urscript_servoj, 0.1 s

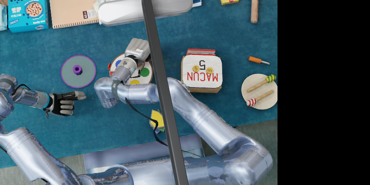R joints 113 -114 37 -44 46 93 -71, 453 -14 127, 8 17 -98, 89 -46 -1, 63, tips -12 91 132, -22 140 148, -29 85 92, -45 83 82, -60 78 70. L joints -66 -68 22 -65 155 51 146, 340 199 117, 25 -97 0, 2 0 -100, 25, tips -3 94 114, 16 116 143, 19 66 66, 34 65 59, 50 71 53. Camera -5 43 1221, 28 -4 -96, -15 -99 0
servoj([1.9734, -1.9939, 0.6497, -0.7600, 0.7960, 1.6207, -1.2442]) # right
rq_move(87) # right
set_thumb([-0.012, 0.091, 0.132]) # right
set_index([-0.022, 0.140, 0.148]) # right
set_middle([-0.029, 0.085, 0.092]) # right
set_ring([-0.045, 0.083, 0.082]) # right
set_little([-0.060, 0.078, 0.070]) # right
servoj([-1.1566, -1.1856, 0.3926, -1.1285, 2.7115, 0.8880, 2.5445]) # left
rq_move(187) # left
set_thumb([-0.003, 0.094, 0.114]) # left
set_index([0.016, 0.116, 0.143]) # left
set_middle([0.019, 0.066, 0.066]) # left
set_ring([0.034, 0.065, 0.059]) # left
set_little([0.050, 0.071, 0.053]) # left

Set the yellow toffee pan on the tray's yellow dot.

servoj([1.9689, -1.9724, 0.6527, -0.7959, 0.7998, 1.6413, -1.2405]) # right
rq_move(67) # right
rq_move(171) # left
set_thumb([-0.003, 0.094, 0.113]) # left
set_index([0.016, 0.115, 0.143]) # left
